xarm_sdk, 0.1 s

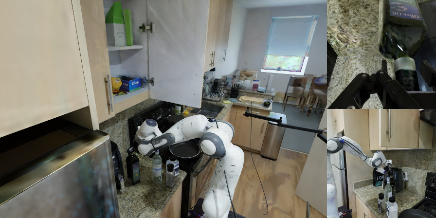R 625 -78 267, 52 -7 -85, 13 99 0, 53. Camera -90 722 1021, 46 -80 -37, -87 -50 0
arm.set_servo_cartesian([625.2, -78.3, 267.2, 180.0, 31.8, 172.7])
arm.set_gripper_position(516)

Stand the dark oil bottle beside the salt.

arm.set_servo_cartesian([636.4, -78.3, 266.1, 179.9, 31.8, 172.2])
arm.set_gripper_position(118)
